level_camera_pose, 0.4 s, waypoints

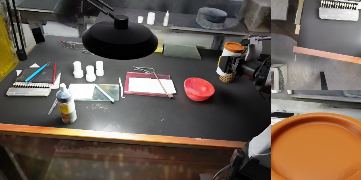R 368 314 599, -30 18 94, 95 -1 31, 56. L -417 181 360, -7 89 45, 99 1 15, 94. Camera 484, 5 63 77, 100 -8 0
R592578400470518594595499531056 L396545340493589545599501515094

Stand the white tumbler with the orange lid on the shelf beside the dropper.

R570558436456516588589499545047
